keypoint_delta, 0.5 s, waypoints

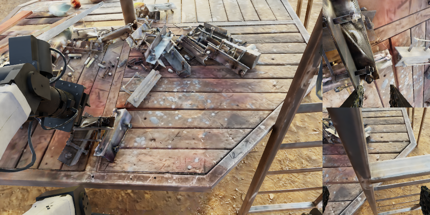R 317 255 330, 8 56 83, 99 2 -11, 94. L -220 418 359, 9 85 53, 29 -53 80, 29. Camera 561, -5 76 65, 100 7 0

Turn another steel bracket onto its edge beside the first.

R500500500 L503498471439515485463504484
